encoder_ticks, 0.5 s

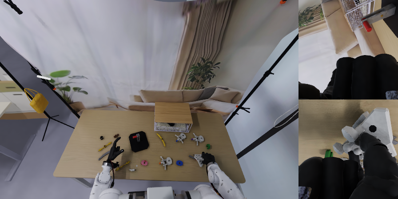R joints -146 -32 107 -112 -30 19 -3, 323 -436 69, 25 37 -89, -82 57 0, 17, tips 4 -132 205, 13 -150 195, -20 -127 106, -7 -125 94, 13 -116 90. L joints 116 -59 -91 -99 -7 -28 2, 408 233 205, 32 -90 28, 94 29 -16, 92, tips -61 96 205, -43 219 206, -19 130 105, -5 128 94, 12 123 87. Camera -52 61 1270, 67 -4 -74, -5 -100 1
389,1690,3262,769,1711,2264,2017,17,4,-132,205,13,-150,195,-20,-127,106,-7,-125,94,13,-116,90,3369,1380,1016,925,1966,1734,2076,92,-61,96,205,-43,219,206,-19,130,105,-5,128,94,12,123,87

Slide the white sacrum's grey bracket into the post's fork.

341,1685,3335,722,1717,2270,2058,3,4,-131,205,12,-151,195,-20,-127,106,-7,-125,94,13,-116,90,3369,1380,1016,925,1966,1734,2076,92,-61,96,205,-43,219,206,-19,130,105,-5,128,94,12,123,87
